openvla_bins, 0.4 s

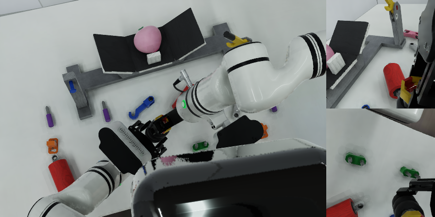R 2 29 832, -34 24 91, -79 46 -41, 36. L -21 56 888, 44 -36 82, 69 72 -6, 43. Camera 922, 0 -37 -93

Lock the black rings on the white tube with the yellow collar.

126 130 133 128 128 128 0 128 128 128 128 128 128 0
